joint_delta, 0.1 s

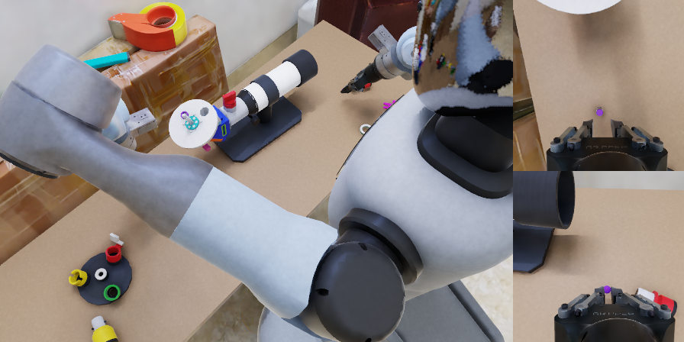R joints -134 8 66 118 91 -22 24, 370 -410 507, 50 2 -86, 3 -100 0, 11. L joints 125 72 -51 -81 -60 10 40, 518 214 527, -1 0 -100, -98 18 1, 27. Camera -15 357 1415, 36 -37 -86, -72 -70 0

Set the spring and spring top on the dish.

R500500500500500500500489 L513500497506485510490499
